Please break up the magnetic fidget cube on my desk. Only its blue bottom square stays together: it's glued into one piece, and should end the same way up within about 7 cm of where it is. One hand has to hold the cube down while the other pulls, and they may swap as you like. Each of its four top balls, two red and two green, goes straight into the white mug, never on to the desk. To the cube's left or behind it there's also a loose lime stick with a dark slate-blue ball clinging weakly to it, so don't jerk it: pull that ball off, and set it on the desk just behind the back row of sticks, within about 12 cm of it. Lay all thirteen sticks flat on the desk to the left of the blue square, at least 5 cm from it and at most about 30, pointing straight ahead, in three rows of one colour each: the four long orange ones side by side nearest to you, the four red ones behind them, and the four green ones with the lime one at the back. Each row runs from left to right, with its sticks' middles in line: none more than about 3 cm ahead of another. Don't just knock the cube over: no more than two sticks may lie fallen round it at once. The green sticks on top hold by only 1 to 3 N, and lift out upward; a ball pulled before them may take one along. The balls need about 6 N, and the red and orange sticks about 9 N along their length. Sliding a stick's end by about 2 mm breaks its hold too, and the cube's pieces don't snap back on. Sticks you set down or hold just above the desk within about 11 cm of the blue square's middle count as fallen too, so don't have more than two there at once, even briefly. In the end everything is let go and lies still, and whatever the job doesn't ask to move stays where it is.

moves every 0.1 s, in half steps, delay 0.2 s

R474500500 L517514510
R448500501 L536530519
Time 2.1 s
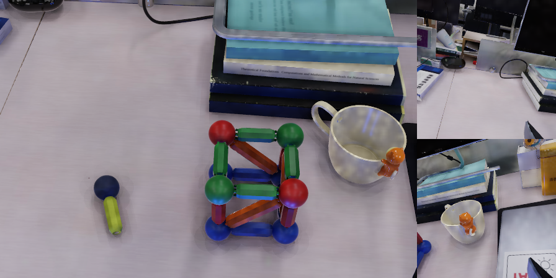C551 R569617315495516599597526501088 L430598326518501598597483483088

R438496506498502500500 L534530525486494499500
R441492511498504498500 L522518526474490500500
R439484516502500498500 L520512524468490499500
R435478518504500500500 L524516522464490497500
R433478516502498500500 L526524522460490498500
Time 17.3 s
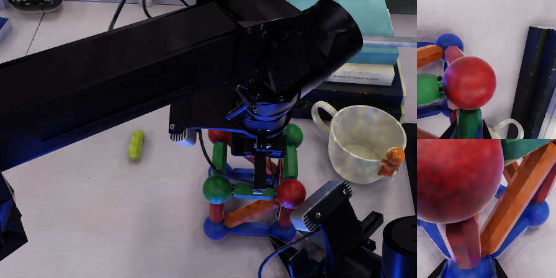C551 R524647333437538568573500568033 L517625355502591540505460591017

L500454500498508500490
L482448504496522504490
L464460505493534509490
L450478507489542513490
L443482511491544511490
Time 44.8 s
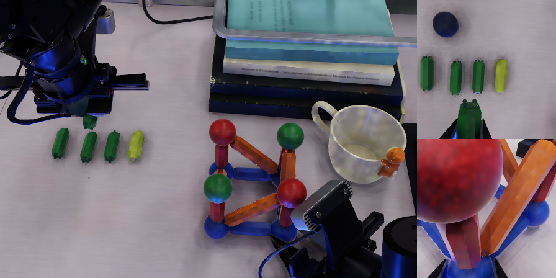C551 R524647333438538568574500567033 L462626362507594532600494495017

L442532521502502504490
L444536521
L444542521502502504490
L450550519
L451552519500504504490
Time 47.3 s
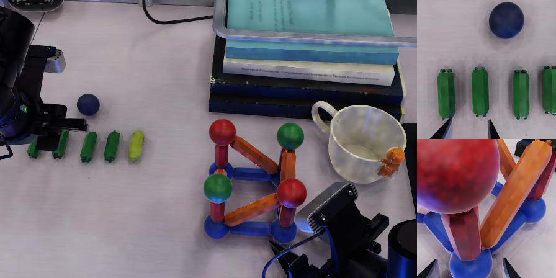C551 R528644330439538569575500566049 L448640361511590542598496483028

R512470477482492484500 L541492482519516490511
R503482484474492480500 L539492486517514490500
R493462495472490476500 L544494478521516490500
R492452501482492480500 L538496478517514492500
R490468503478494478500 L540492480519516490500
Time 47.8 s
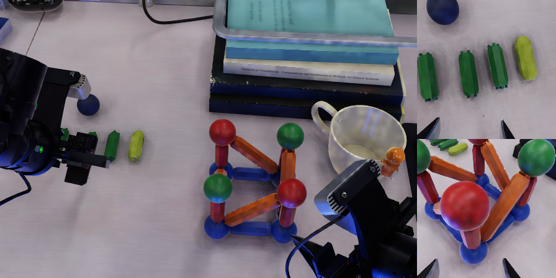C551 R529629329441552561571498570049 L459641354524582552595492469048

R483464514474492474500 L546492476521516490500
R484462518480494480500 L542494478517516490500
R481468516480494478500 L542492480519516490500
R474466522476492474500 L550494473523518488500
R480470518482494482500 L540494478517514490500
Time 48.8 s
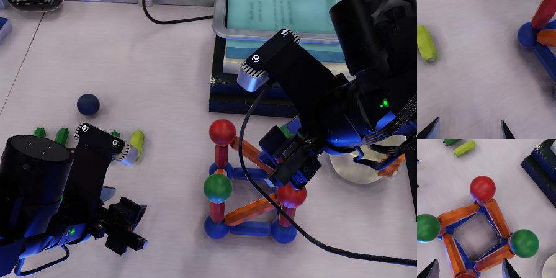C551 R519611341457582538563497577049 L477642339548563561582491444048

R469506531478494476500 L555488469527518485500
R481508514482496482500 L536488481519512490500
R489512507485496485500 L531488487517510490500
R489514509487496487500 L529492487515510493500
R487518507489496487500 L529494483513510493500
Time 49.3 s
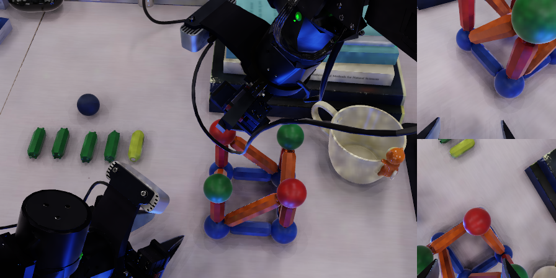C551 R510611351471593523559499581049 L489642331562548562572495431048

R490516503489496489500 L523490488513508493500
R494508501491496493500 L517492492510506495500
R498510498493498495500 L514494499508504495500
R500512496493498495500 L514496501508502495500
R498512496495498494500 L514496503508502495500
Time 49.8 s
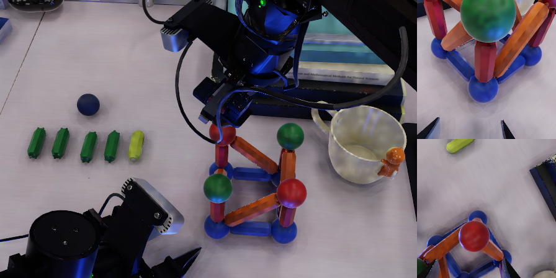C551 R508614354477596516557500582049 L494643328568542560567498426048

R499512494495498494500 L516494505508504495500
R499510494496498496500 L514494505508504495500
R500506496 L508494503506502497500
R500500496 L506492499
R501498494 L504492500
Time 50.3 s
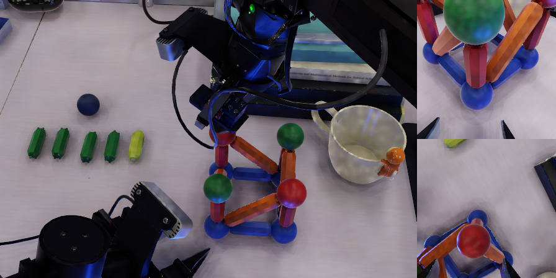C551 R507617354480597514557500582049 L497644328569539560566499425048

R501498494 L502494500
R501498494 L500494502
R499496494 L500494502
R500496496 L500494502
R500496498 L500496502
hold
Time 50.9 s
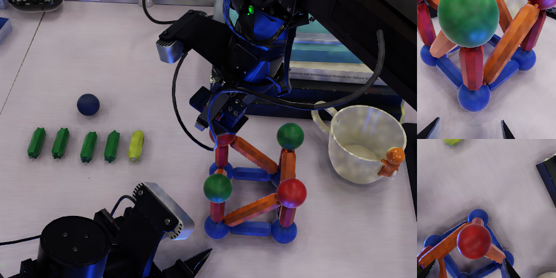C551 R507618354481597513557500582049 L497643328570539560565500424048

hold
hold
hold
L513506511
L526512522
R496518502 L531516527
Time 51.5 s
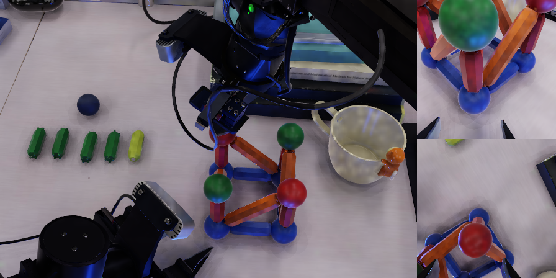C551 R507617353481597513556500583049 L498643329570538561565500424048

R495536507 L528516524
R493540509 L524514518
R491536511 L517510512
R491528509 L511506505498502498460
R493524507 L504504500498502498460
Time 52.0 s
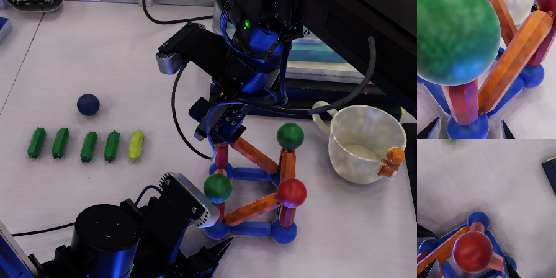C551 R507624354481597513556500583049 L505646334570538561566500425048

R494516503500500500460 L502502498498502500466
R496510500500500500460 L502502498500502500467
R496506500500500500466 L502504498498502500467
R498506502500500500468 L502502498498502500467
R498506502500500500468 L502504498
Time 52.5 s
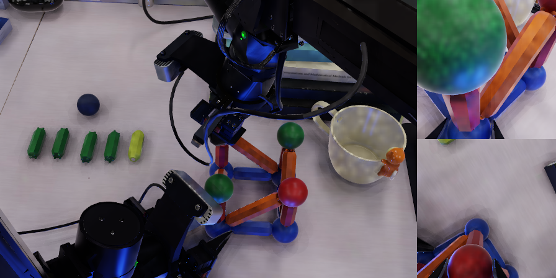C551 R506626355480597513556500583033 L505646334570537561565500424033

R498506502500500500468 L502504498
R498492502 L502502498
R498478500
R500458498
R500440498
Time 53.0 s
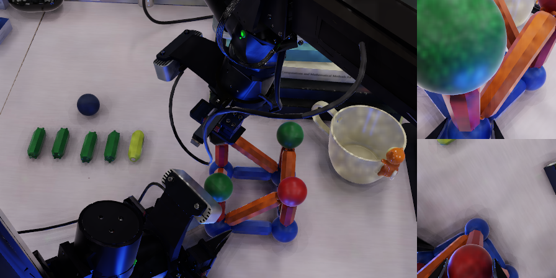C551 R506626355481597512556501583033 L505646335570537560565500424033

R518442502500514502490 L498506498
R541456504498528502490 L500508496
R568484502494540499490
R579488507496546498490
R578490513498546498490
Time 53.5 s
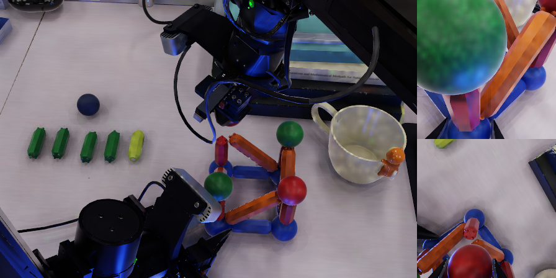C551 R512618356483598512567502575033 L505646335570538560565500424033

R574492513498546498490
R575496511498546496490
R575496511498546496490
R575498511500546498490
R575500511500546498490
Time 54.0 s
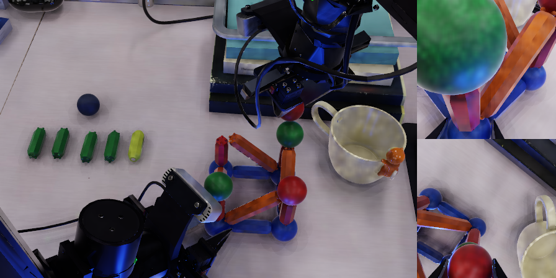C551 R529618359490599514589502546033 L505646335570538560565500424033

R573502511500546496490
R567504510498542496490
R547500506500528498490
R538500502500524498490
R536502503500522498490
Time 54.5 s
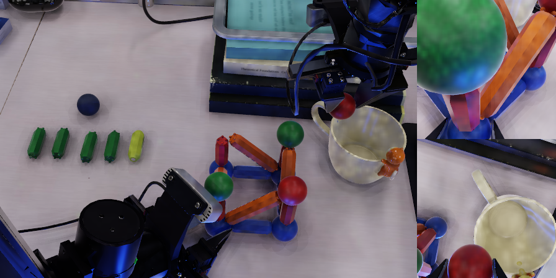C551 R543620361496599514598502518033 L505646335570538560565500424033

R537500505500522498490
R533498505500518496490
R528498503500516496490
R520502500500512498490
R518508498500510498490
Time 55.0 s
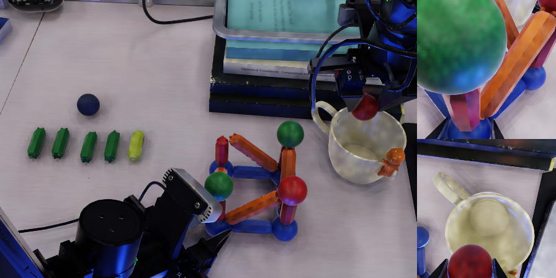C551 R550621362498599513600501502033 L505646335570538560565500424033

R516510499500510498490
R514506503502510498490
R514502503502508496490
R510496501502506496490
R508494499
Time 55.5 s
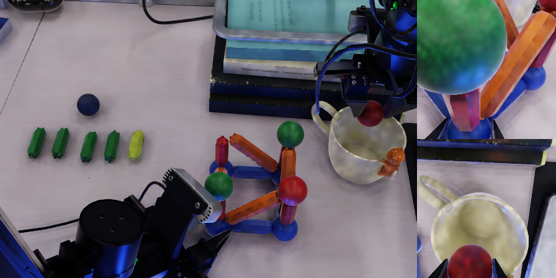C551 R552625362499599512600501495033 L505646335570538560565500424033

R506494499
R506496499
R506496499
R506496499
R504496500
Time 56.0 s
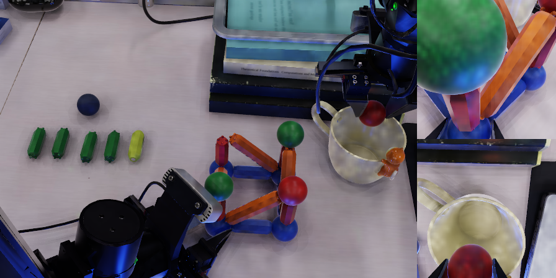C551 R553625362501599513600500494033 L505646335570538560565500424033

R502496498
R502496498
hold
hold
hold
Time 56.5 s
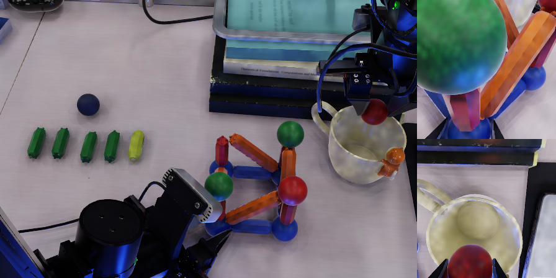C551 R553624362501599513600500493033 L505646335570538560565500424033

R500528500
R500554500
R499568506
R499566510
R497550512
R497538510
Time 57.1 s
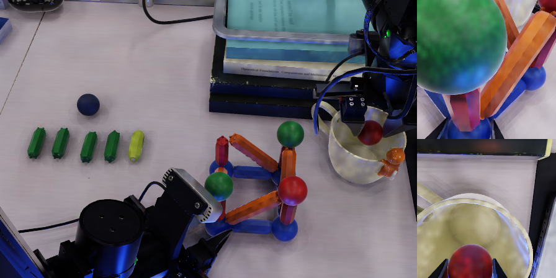C551 R554634361502599511600499493033 L505646335570538560565500424033

R499522508502500502514
R498514504500500502511
R498508504500500500509
R496508502
R496508502
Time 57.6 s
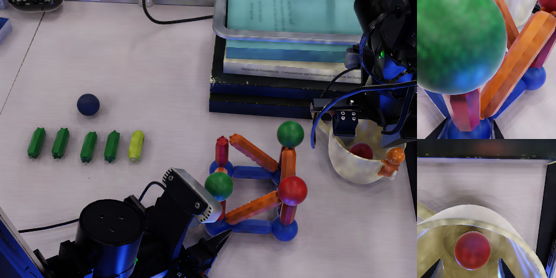C551 R554639362501599513600500493042 L505646335570538560565500424033

R496506502
R498470502500496502500
R498434500
R493422491502480502500
R490428481502464502500
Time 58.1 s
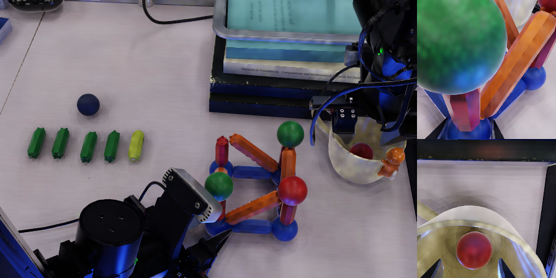C551 R554635363501599514600500494043 L505646335570538560565500424033

R477442468502456502507
R466452459502454502507
R455464452502454504500
R455472448502454504500
R455478448502456504500
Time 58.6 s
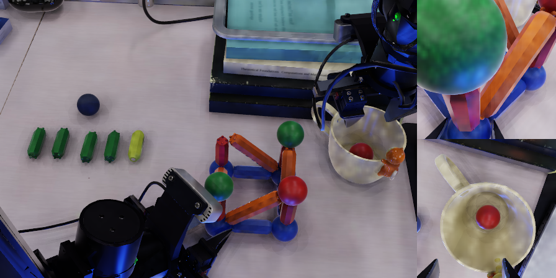C551 R548622356496599516597500524049 L505646335570538560565500424033

R455480450504456504500
R453482452504454504500
R453482452506454503500
R453484450506456503500
R458484454504460504500
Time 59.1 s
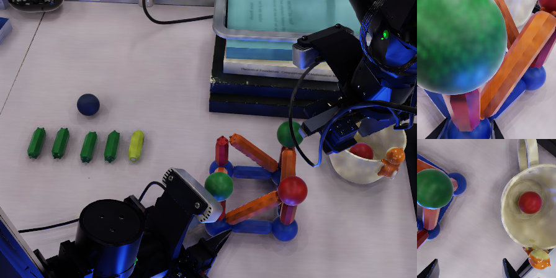C551 R540618345490598515585501552049 L505646335570538560565500424033

R469488471502470504500
R476492474502476504500
R478494474500478504500
R476492474500478504500
R480494480500482504500
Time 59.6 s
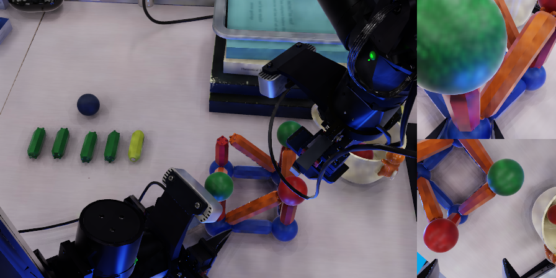C551 R532616336485598514568500573049 L505646335570538560565500424033

R484496481500486502500
R489496487500490502500
R489500489500490502500
R489506489500490504500
R485508489500488504500
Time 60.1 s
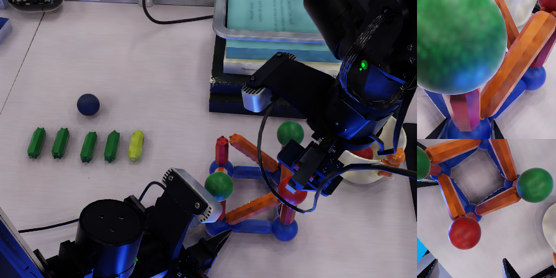C551 R529616333483598513561500579049 L505646335570538560565500424033

R485504493500490504500
R487500495500492504500
R492500497
R494500497
R496498496
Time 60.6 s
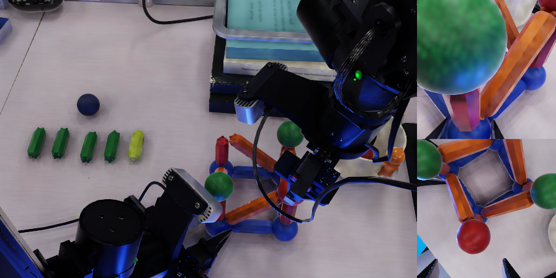C551 R528617332482598512557500582049 L505646335570538560565500424033

R496498496
R494498497
R496498498
hold
hold
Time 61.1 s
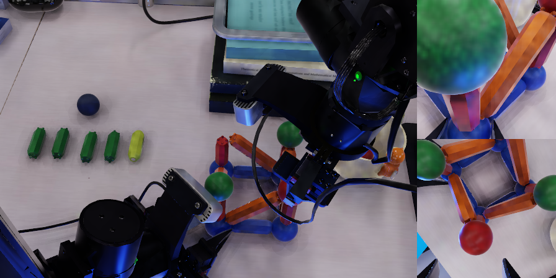C551 R527617331481597512556501583049 L505646335570538560565500424033

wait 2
R497518506
R495534511
R493542513
R491542511
R493532507
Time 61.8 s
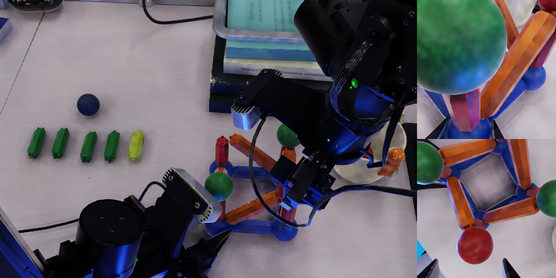C551 R526621332480597512556501583049 L505646335570538560565500424033

R494524505
R496514504500502500460
R498508502500502498460
R500506500500502498466
R500506500500500498468
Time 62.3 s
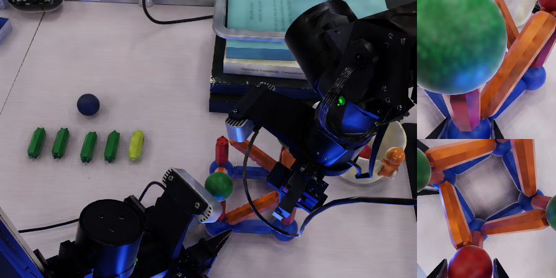C551 R525626333480597513555500583033 L505646335570538560565500424033

R500506500500500498468
R500506500500500498468
R500492500
R500478500
R500458500
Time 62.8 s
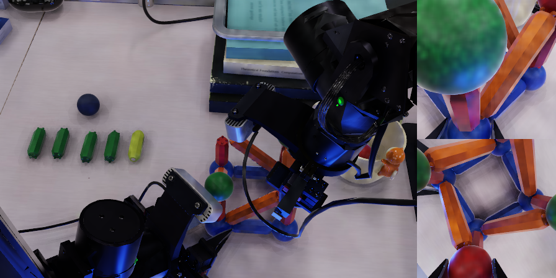C551 R525626333481597513555500583033 L505646335570538560565500424033

R498442504 L496500504
R516450523502516502490 L489502511504492504490
R539472531498530498490 L489500511502492502490
R554494539493540495490 L489500511502492500490
R554504545493544495490 L491500509502494500490
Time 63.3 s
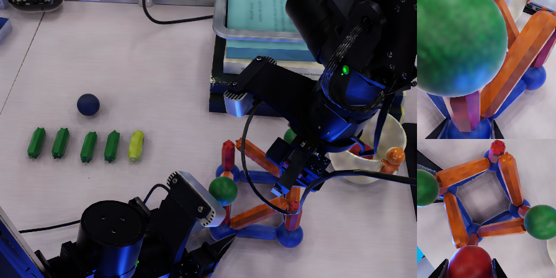C551 R527617336481597514561501579033 L506646333572538558563499422033

R552506545494544497490 L495500507
R555506547494544497490 L495500507
R555506547494544497490 L495500507
R554506545494544497490 L495500507
R552506545494544497490 L495500507
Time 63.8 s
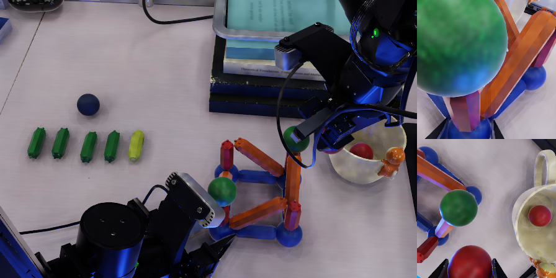C551 R539618348488598515584502554033 L506646333572537558563499422033

R550506542496542496490 L495500507
R536504525496530496490 L495500507
R530502519496524496490 L497500506
R526502520496522496490 L495500507
R528506520498520496490 L495500507
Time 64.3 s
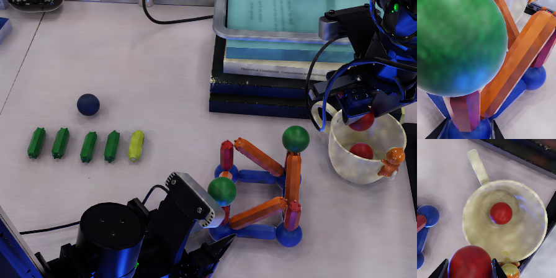C551 R547620357494599515596502529033 L506646333572537558563499422033

R525504514498518496490 L497500506
R523502512498516498490 L497500506
R515500507498510498490 L495500507
R512504503498508498490 L497500506
R510508503498508498490 L497500506
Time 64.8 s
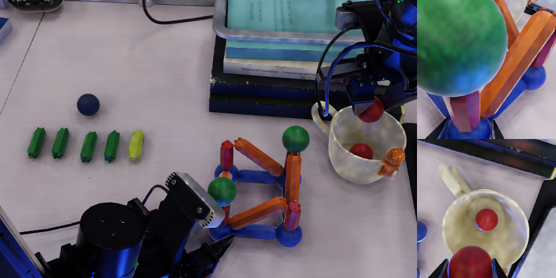C551 R551621361496599514598501518033 L506646333572537558563499422033

R513512507498510498490 L495500507
R515512509500510496490 L495500507
R511506507500508496490 L495500507
R508500503 L497500506
R508500501 L497500506
